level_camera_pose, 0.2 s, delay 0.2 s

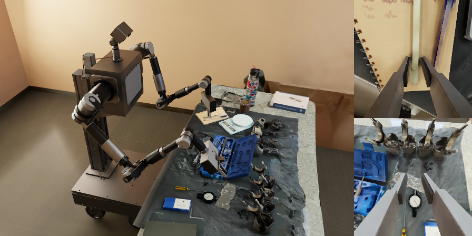R 231 1109 1147, 62 78 -8, -14 1 -99, 22. L 231 1277 1901, 10 99 3, 31 -1 -95, 18. Base. Head 0 43. Camera 1304, 0 56 83, 100 0 0
R558777537562578492486501401022 L558819725510599503531499405018 B500500500 E500500

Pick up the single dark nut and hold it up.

L557819726509600503531500405016 E500499
